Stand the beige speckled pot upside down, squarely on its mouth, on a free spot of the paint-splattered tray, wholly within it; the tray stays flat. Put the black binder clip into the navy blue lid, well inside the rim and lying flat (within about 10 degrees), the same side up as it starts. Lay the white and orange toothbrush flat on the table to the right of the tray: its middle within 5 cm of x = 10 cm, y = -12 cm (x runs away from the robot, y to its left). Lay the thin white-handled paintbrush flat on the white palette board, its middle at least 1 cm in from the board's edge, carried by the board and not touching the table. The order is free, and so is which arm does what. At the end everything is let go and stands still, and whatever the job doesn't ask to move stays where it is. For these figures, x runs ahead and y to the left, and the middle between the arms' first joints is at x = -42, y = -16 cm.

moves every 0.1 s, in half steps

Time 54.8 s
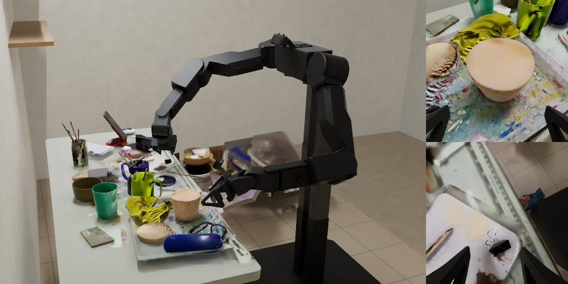C520 R448694748504584554600501491051e480600768 L493683620416550522526502597099e609653622

R511510504503462496500
R502502504502462499500
R500498500500462500500e498500523
R503500501502462499500e498506529
R512510501497468495500
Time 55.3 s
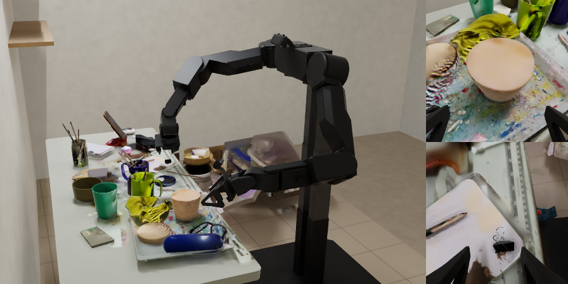C520 R447693747483583553596503526051e479599770 L493683620416550522526502597099e609653622

R517518508500480496500
R516514510501494497500
R508510512
R504510514
R504510514
R503510512
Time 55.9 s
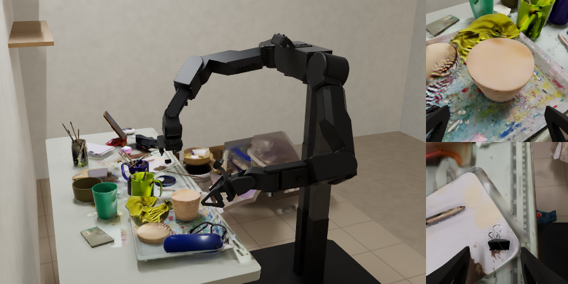C520 R448694747481583552595502533051e479599771 L493683620416550522526502597099e609653622

R505510511
R508510507
R504508505
R504504503
hold
